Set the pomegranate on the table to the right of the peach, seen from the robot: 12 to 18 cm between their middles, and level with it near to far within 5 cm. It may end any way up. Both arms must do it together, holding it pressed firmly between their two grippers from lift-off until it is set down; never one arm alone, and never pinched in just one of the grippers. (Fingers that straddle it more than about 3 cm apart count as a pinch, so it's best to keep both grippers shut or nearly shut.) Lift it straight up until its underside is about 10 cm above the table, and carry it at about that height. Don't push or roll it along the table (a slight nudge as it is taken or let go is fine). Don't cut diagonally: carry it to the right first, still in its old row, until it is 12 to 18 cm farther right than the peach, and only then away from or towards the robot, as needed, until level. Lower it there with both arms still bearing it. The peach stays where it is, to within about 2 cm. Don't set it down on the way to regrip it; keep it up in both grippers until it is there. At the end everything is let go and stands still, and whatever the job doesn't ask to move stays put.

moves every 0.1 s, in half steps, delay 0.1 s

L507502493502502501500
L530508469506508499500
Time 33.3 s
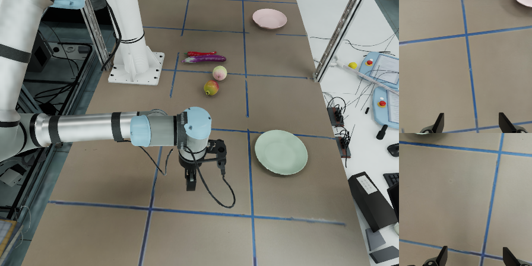C555 R492701347492600503505504400088 L540696734497600501478501402087

L562520433513518498500
L602534380518528497500
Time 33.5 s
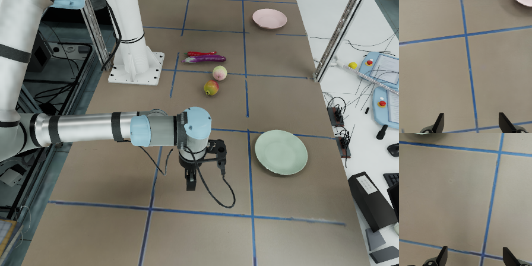C555 R492701347492600503505504400088 L541696733496600502477501403087

L637554314523540493500
L617546337519534495500
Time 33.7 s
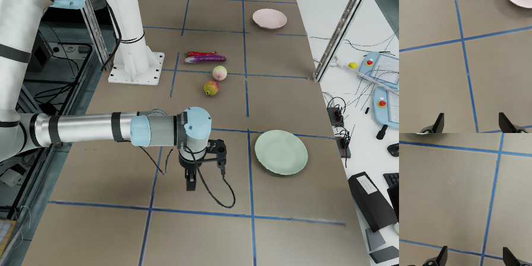C555 R492701347492600503505504400088 L546698727497600506472505404087

L630562277520542491500
L593548325514532492500
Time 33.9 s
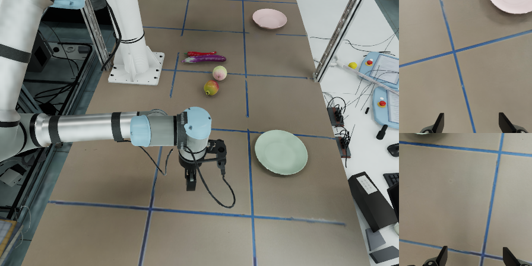C555 R492701347492600503505504400088 L554701716499599511464510407087

L603568249513540487500
L575554297509532489500
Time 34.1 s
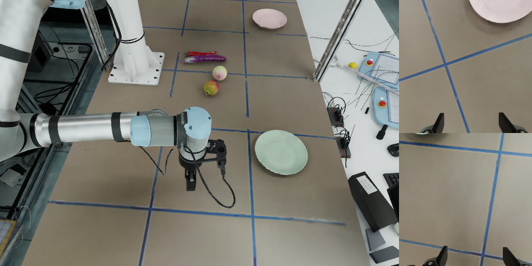C555 R492701347492600503505504400088 L561704704501599514457514411087

L576574204506542483500
L554558263504532486500
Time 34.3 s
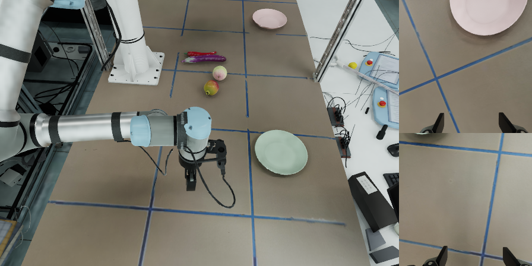C555 R492701347492600503505504400088 L566708691505599516451517414087

L540578163500542481500
L524560231497532486500
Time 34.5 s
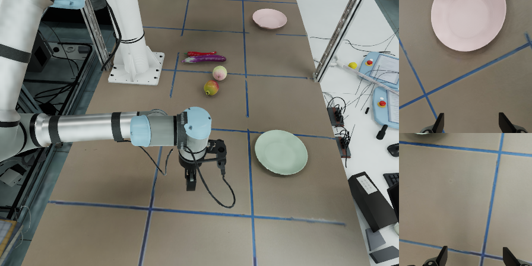C555 R492701347492600503505504400088 L570712675510598517445519419087

L513544295497524489500
L489556209491530485500
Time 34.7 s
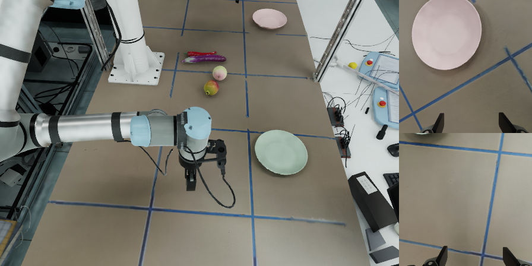C555 R492701347492600503505504400088 L572716657514598516440521423087

L484544270493524489500
L447558146482532484500
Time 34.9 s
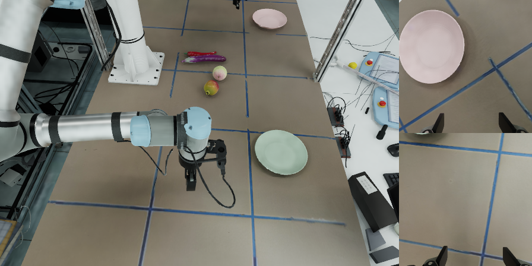C555 R492701347492600503505504400088 L572719644517598514436522426087

L449544213484526488500
L456532281487520490500
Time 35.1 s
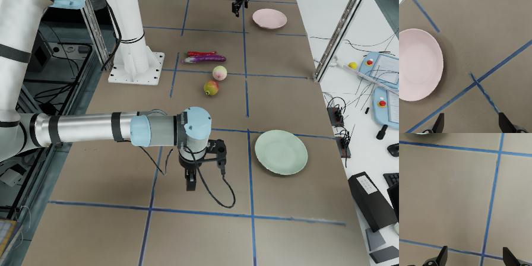C555 R492701347492600503505504400088 L570722626521597510433522429087

L411534201479524489500
L425524266482518491500
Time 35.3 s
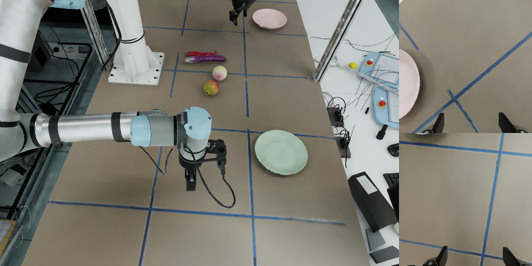C555 R492701347492600503505504400088 L567725610523597506430521432087

L366522160471524489500
L387514229476518493500
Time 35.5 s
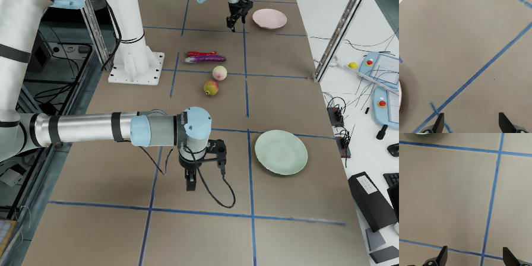C555 R492701347492600503505504400088 L562727594525597501427520434087

L410508295483514494500
L364498240473516495500
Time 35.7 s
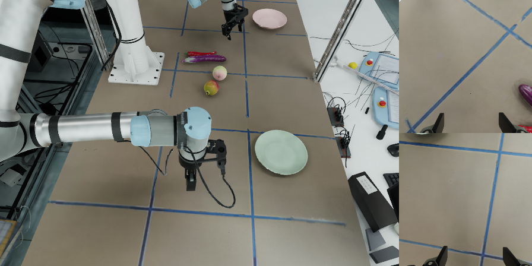C555 R492701347492600503505504400088 L555728576527596495425518437087

L390496301479512496500
L333484229467514496500
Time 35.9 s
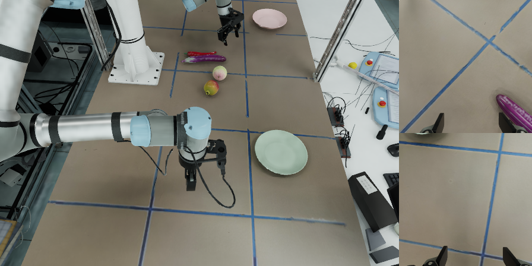C555 R492701347492600503505504400088 L548728563528596490423516438087

L363484287473510498500
L324468251468512499500
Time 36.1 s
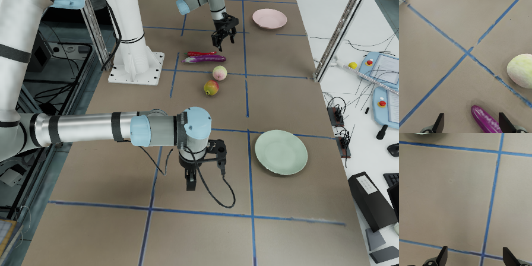C555 R492701347492600503505504400088 L540728549528595484421513440087

L363472315474508500500
L342462299471508501500
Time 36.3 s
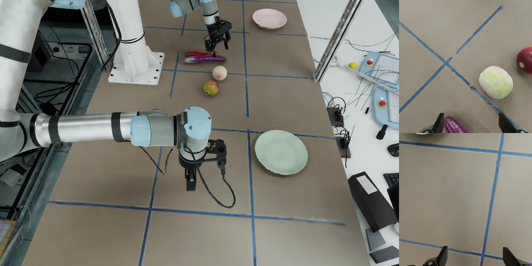C555 R492701347492600503505504400088 L531726535528593477420510441087

L344456315472506504500
L364460344476506504500
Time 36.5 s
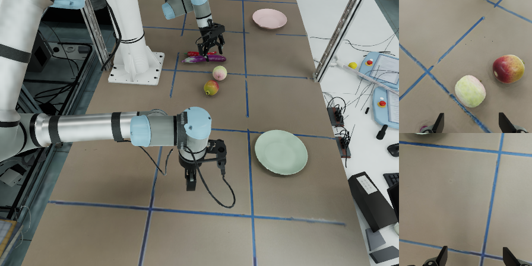C555 R492701347492600503505504400088 L522724524527592472419506442087

L400468387482504503500
L437478431489502503500
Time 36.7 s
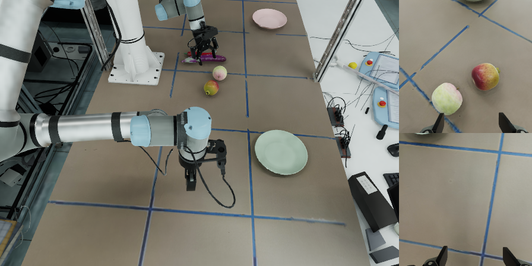C555 R492701347492600503505504400088 L513722514526590466418502442087

L466488463493500500500
L484494481
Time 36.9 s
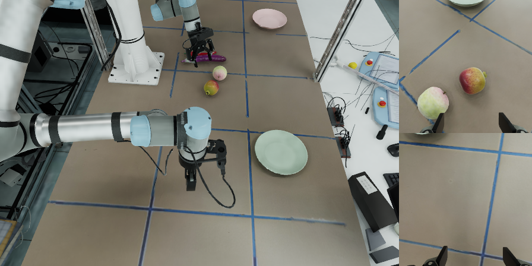C555 R492701347492600503505504400088 L508720509526590464418500443087

L493496489
L497498493
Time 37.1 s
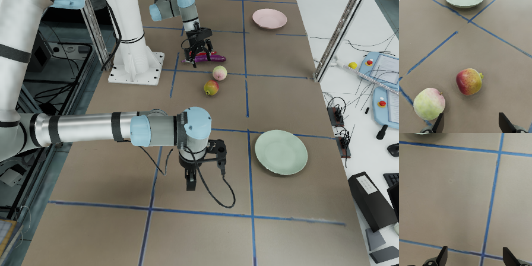C555 R492701347492600503505504400088 L507720508526589463418500443087

L499498497
hold
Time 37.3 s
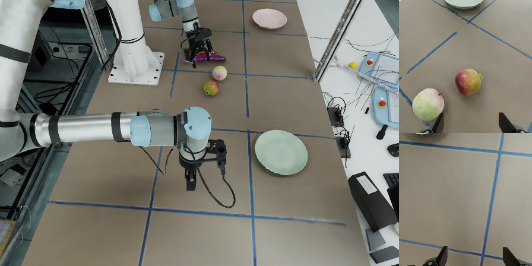C555 R492701347492600503505504400088 L507720507526589463418500443087

hold
hold
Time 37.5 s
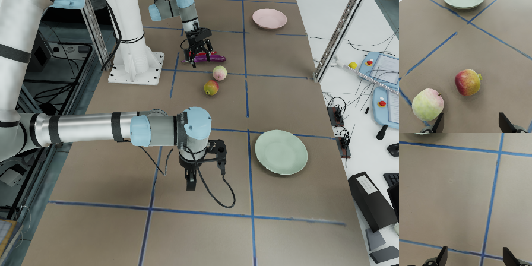C555 R492701347492600503505504400088 L507720507526589463418500443087

R510502506501494498500
R535510526505478496500
R576522560510454492500
R620534607517426487500
